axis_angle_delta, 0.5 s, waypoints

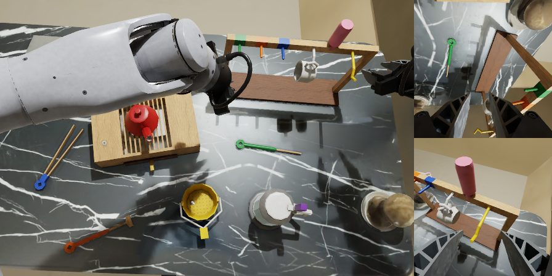R 522 -377 278, 66 27 -70, 38 -93 0, 49. L 475 -72 257, 24 -47 -85, 96 23 15, 24. Camera 164 3 854, 30 -3 -95, 3 -100 4

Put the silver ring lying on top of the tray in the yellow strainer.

right position: 0.0 0.0 0.0; rotation: -0.43 0.58 0.69 0.1; gripper: 5.0
left position: -4.1 19.5 -1.9; rotation: 0.95 0.30 -0.02 21.7; gripper: 2.3
